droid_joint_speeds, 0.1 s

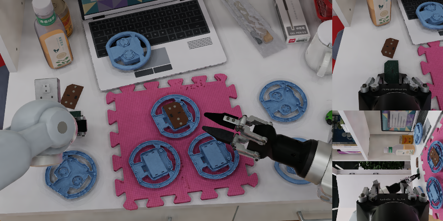R joints -18 35 -62 87 141 -16 -39, 512 -77 175, 51 86 0, 0 0 -100, 50. L joints -4 -48 74 -80 -119 21 -39, 625 195 13, 49 -4 -87, -6 -100 1, 36. Camera 86 59 1007, 48 -6 -87, -13 -99 0

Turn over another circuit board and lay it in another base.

[-0.13, 0.07, 0.19, 0.03, -0.04, 0.02, 0.13, 0.52, -0.20, 0.13, -0.09, -0.22, -0.24, 0.20, -0.18, 0.75]
